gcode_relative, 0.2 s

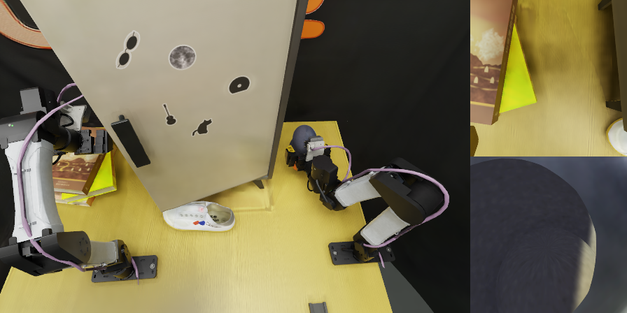R 351 -244 132, 98 6 -19, 6 -100 1, 94. L 276 420 314, 47 -2 -88, -1 -100 2, 94. Camera -194 27 927, 55 -2 -84, -6 -100 -2

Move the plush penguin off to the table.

T1 G91 G1 X-0.1 Y-0.1 Z0.3 A0.0 B0.0 C0.0 S89.6
